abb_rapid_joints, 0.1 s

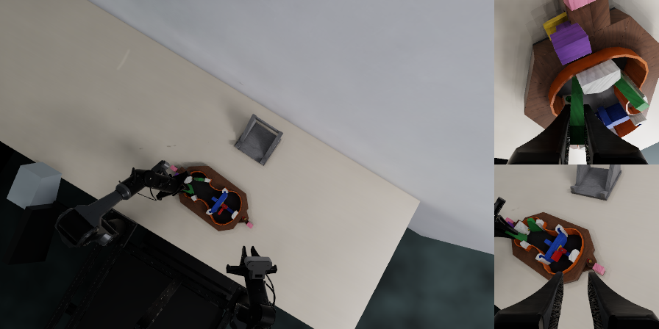R joints 6 54 -45 31 54 -26, 225 -184 245, 50 48 -72, 42 -86 -28, 24. L joints -13 98 -46 -45 41 -42, 278 140 70, 9 -47 -88, 88 -38 29, 11. Camera 399 -84 1314, 7 5 -100, 50 -86 -1
T_ROB_R: MoveAbsJ [5.8,53.7,-45.5,31.0,54.1,-25.6], vmax, fine, tool0;
T_ROB_R: g_MoveTo 24.1;
T_ROB_L: MoveAbsJ [-12.6,97.9,-46.3,-44.9,41.2,-41.7], vmax, fine, tool0;
T_ROB_L: g_MoveTo 10.8;

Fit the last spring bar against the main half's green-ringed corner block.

T_ROB_R: g_MoveTo 24.2;
T_ROB_L: MoveAbsJ [-13.9,98.0,-47.4,-41.7,41.1,-44.6], vmax, fine, tool0;
T_ROB_L: g_MoveTo 0.0;
